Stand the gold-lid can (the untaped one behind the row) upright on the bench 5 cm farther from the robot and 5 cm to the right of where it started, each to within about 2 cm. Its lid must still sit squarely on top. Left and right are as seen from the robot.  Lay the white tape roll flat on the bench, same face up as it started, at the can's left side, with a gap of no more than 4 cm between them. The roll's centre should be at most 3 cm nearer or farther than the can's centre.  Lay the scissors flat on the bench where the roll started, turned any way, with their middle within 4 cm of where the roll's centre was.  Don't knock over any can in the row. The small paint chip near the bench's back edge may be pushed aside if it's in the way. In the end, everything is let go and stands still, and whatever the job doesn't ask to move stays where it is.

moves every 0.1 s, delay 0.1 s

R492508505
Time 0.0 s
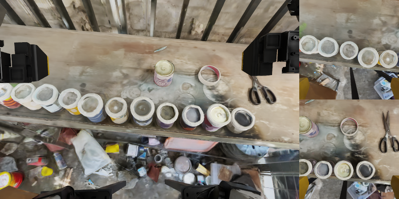C565 R565571299502587549600497500094 L439574295502587549600496504094

R484516509
R477524513
R474525513
R476524512500503500500
R476523512501504500500
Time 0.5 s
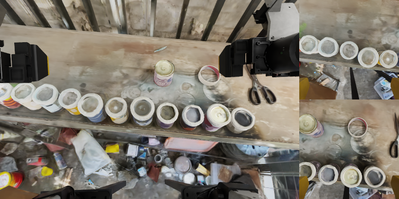C565 R557580304500588547600498505094 L439574295502587549600496504094

R476524514501504500500
R476526514500504500500
R476528515499505500500
R476530516499505500500
R476530516499504500500
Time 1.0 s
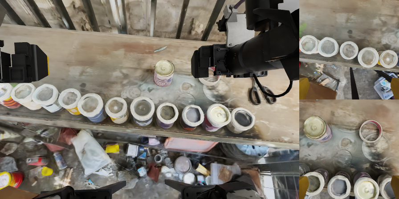C565 R545591311499588547600498505094 L439574295502587549600496504094

R476530515499504500500
R475530515499504500500
R475530515499504500500
R475530516499504500500
R475530516500504500500
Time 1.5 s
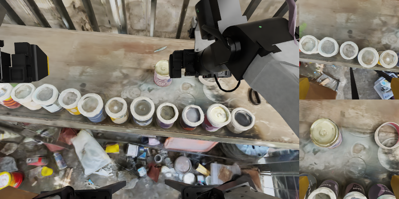C565 R534603317499589546600498505094 L439574295502587549600496504094

R476529514500503499500
R484521509500503499500
R488517508500503499500
R489514509501503499500
R488515509
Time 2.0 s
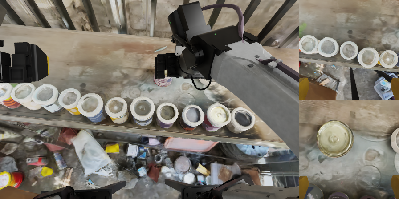C565 R525612322500589546600498504094 L439574295502587549600496504094

R489513507
R491510506
R493507506
R493507506
R493507506
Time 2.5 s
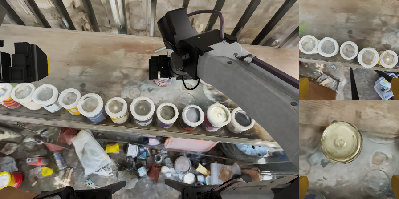C565 R521617324500589545600498504094 L439574295502587549600496504094

R493506506
R493506506
R495503505
R496501505
R497499505
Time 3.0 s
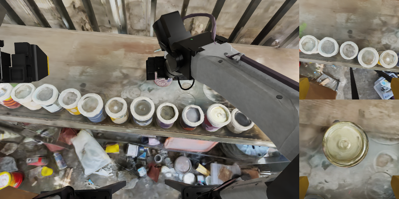C565 R520620325501590544600497504094 L439574295502587549600496504094

R498499505
R497498504
R497498504
R498499503
R499498503
R500498502
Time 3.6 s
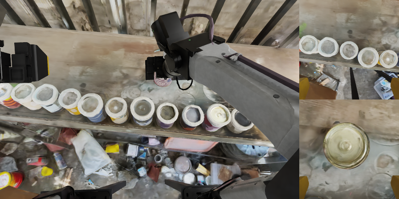C565 R519620326501589545600497503094 L439574295502587549600496504094

R499498502
R499498502
R499498502
R499498501
R499497501
R499497501
R499498501
R499498501
hold
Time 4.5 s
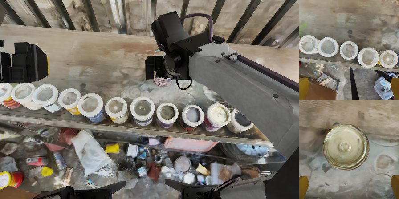C565 R519620326502589546600497502094 L439574295502587549600496504094

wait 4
R497508504
R495517509
R496529514
R499535514
R502535511497500499500
R504525504496500499500
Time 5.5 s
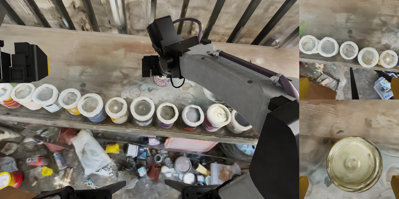C565 R516627332500588548600498502094 L439574295502587549600496504094

R505522502496499499500
R506520504
R506521505
R506521503497499500500
R506518502
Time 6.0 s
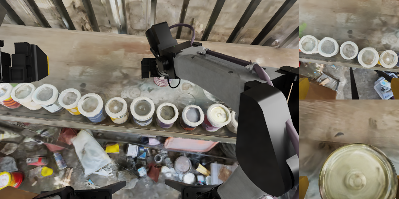C565 R516633335501588548600498502094 L439574295502587549600496504094

R506516500497499500500
R506517499497499500500
R506517499497499500500
R507518499496499499500
R507516497496499499500
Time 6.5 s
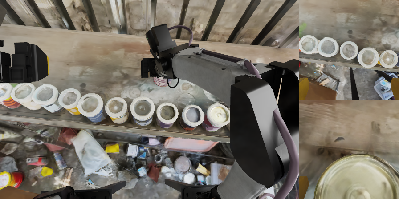C565 R515636338501587549600498502094 L439574295502587549600496504094

R506513497496499500500
R506508497
R506507497
R506507497
R506507497
R505507497
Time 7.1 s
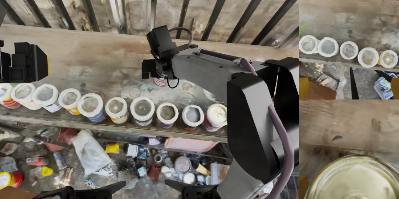C565 R516638338501588547600498502094 L439574295502587549600496504094

R503507496
R501506496
R501505496
R502505496
R502504497
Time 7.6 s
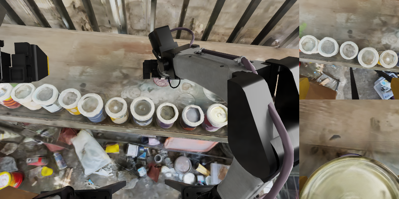C565 R517639338500589546600498503094 L439574295502587549600496504094

R501502498
hold
hold
R500500500500500500466
R500499500500500500466
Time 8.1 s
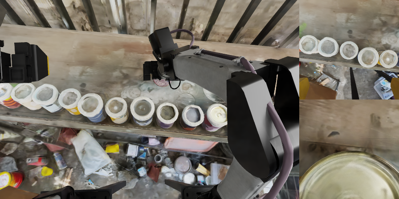C565 R517640337500589545600498503085 L439574295502587549600496504094

R500499500500500500484
R500499500500500500486
R500499500500500500486
R500499500500500500486
R500485500
R500471500
R499471503
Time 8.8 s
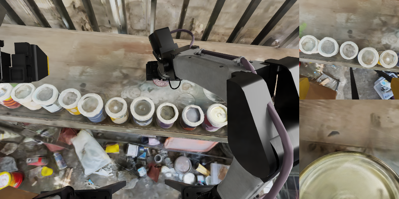C565 R517640336501590544600497503074 L439574295502587549600496504094

R497473507505501502490
R496474510507501502490
R496474510506500502490
R496474510506500502490
R495473510507500503490
R496476510507500503490
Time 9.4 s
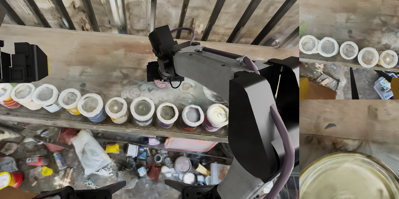C565 R518639335502591541600496503074 L439574295502587549600496504094

R497481507505501502490
R498490505
R499499502
R500502499
R501503499
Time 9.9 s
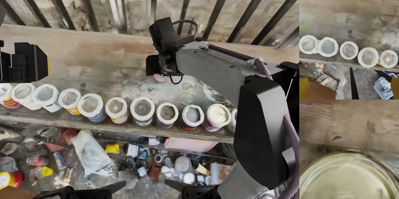C565 R517633337500589546600498503074 L439574295502587549600496504094

R500502499
R500502499
R500502499
R501502499
R501502499
R501502499
R501502499
R501502499
R501502499
R500502499
R500502499
R500502499
R501502499
R508502508
R516502516
R523503524
R524506528
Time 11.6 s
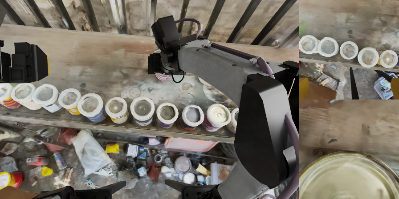C565 R520632340502588547600498500074 L439574295502587549600496504094

R519510523498496500490
R512511519498495500490
R505509512498495501490
R501512509498495501490
R500514507498496501490
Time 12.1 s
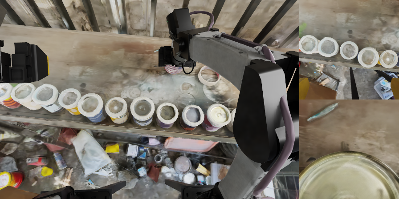C565 R528633347504588547600496499074 L439574295502587549600496504094

R500516507499497501490
R500516508499497502490
R501515506499497502490
R502517505498497502490
R501518504498498501490
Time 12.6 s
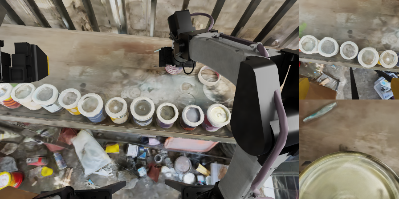C565 R529636349503588547600496500074 L439574295502587549600496504094

R501517503498498501490
R500515502498497501490
R500512501498497501490
R500512500498498501490
R499512500498498501490
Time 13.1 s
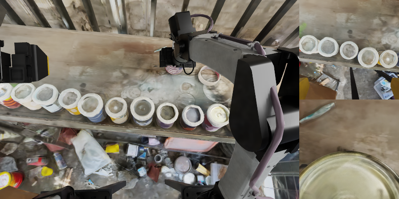C565 R530637350503588547600496501074 L439574295502587549600496504094

R499512500498498501490
R500511499498498501490
R500507499
R500503499
R500503498
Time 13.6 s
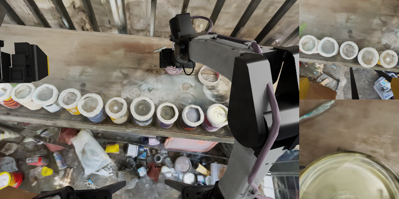C565 R529640350501589546600498502074 L439574295502587549600496504094

R500503498
R500503498
R501503498
R501502498
hold
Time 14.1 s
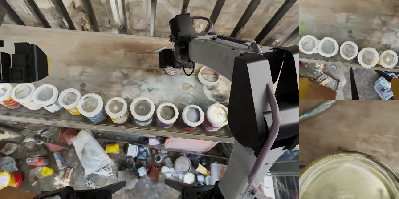C565 R529640350501589546600498503074 L439574295502587549600496504094

hold
hold
R500501499500500500520
R500501499500500500520
R500501499500500500514
hold
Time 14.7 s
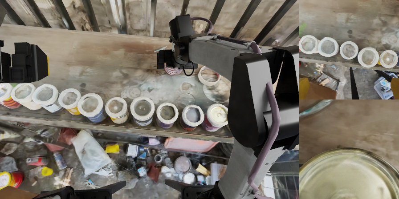C565 R529641350501589545600498503093 L439574295502587548600496504094

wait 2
R500488494
R501477488
R501457479
R499435476503500501500
R508427477504500502492
R519431478504501502492
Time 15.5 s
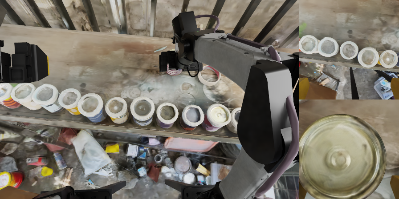C565 R532633341502592540600496503091 L439574295502587548600496504094

R528456485502500502461
R537476492501500501465
R537491494500499501484
R524496492499497500500
R516498492499496501481
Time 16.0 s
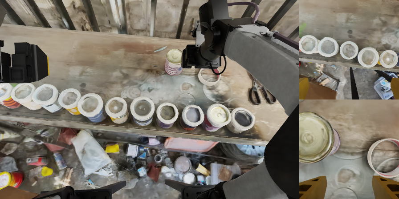C565 R544622336503592540600497499051 L439574295502587548600496504094

R512497494500496501481
R512498494501497501491
R511497496
R508495498502498501500
R507492499
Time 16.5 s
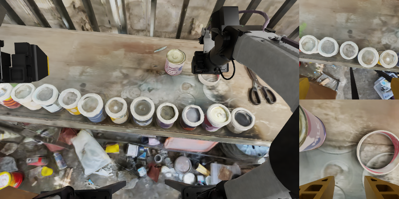C565 R551627333502594535600498501032 L439574295502587548600496504094

R506492500502498501500
R505494499
R505495499
R505496499
R503494500
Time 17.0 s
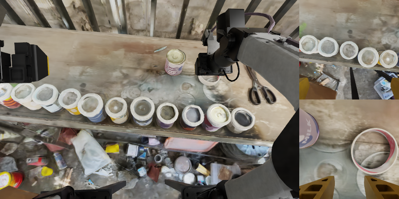C565 R554628333501594535600498502032 L439574295502587548600496504094

R501492500
R499491501
R499491501
R499491501
R499491501
R499491501
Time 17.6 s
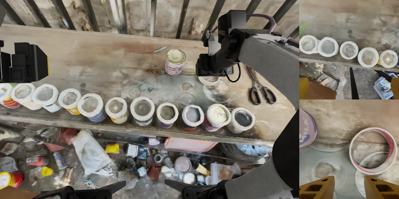C565 R555629333501594535600498503032 L439574295502587548600496504094

R500492501
R500494501
R500497500
hold
hold
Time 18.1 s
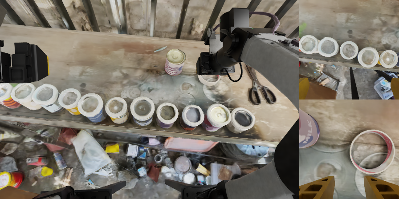C565 R555627333500593537600499503032 L439574295502587548600496504094

hold
R500514506
R500527511
R500538511
R500540504494500499500
R500540501492500499500
R500534503495500500500
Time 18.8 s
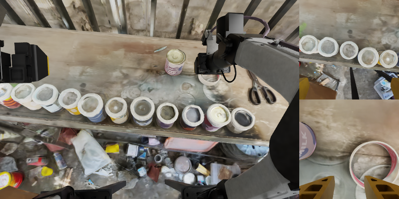C565 R555633338500592540600498503032 L439574295502587548600496504094

R500532505496500500500
R500531502495500499500
R500530500494500499500
R500527500495500499500
R500525501496500499500
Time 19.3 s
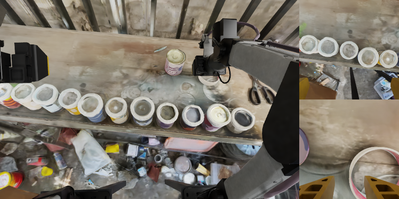C565 R555639340500592540600499503032 L439574295502587548600496504094

R500524501496500499500
R500525499495500499500
R500525499495500499500
R500521499496500500500
R500518498496500500500
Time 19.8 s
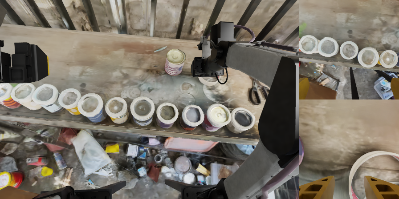C565 R555642342500592540600499503032 L439574295502587548600496504094

R500516497496500499500
R500516497496500499500
R500516497496500499500
R500516497496500499500
R500513497496500499500
R500507499
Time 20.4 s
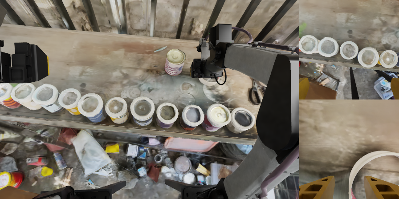C565 R555645341500593538600499503032 L439574295502587548600496504094

R500502500
hold
hold
hold
R500499501500500500467
R500499501500500500467
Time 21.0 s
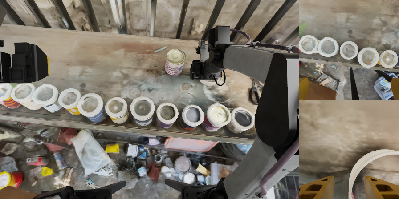C565 R555647341500593536600499503021 L439574295502587548600496504094

R500499502501500500490
R500498502
R500498502
R500498502
R500474502
R500450502
R500452506503500500496
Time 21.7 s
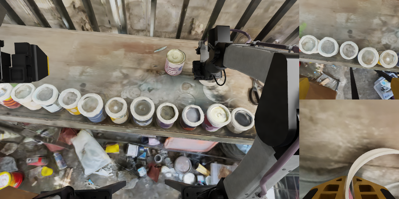C565 R555646339500595531600499503004 L439574295502587548600496504094

R500458512508501500496
R500473508507501500496
R501484502504501500496
R501485501503501500496
R501485501503501500496
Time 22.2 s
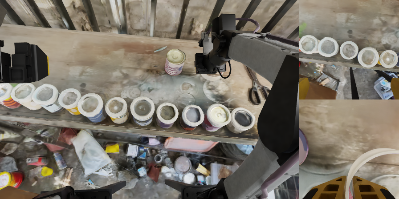C565 R555638341500594533600499503004 L439574295502587548600496504094

R500486502504500500496
R500489503503500500496
R500494502
hold
hold
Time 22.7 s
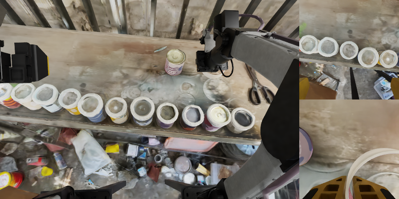C565 R555635341500593536600499503004 L439574295502587548600496504094

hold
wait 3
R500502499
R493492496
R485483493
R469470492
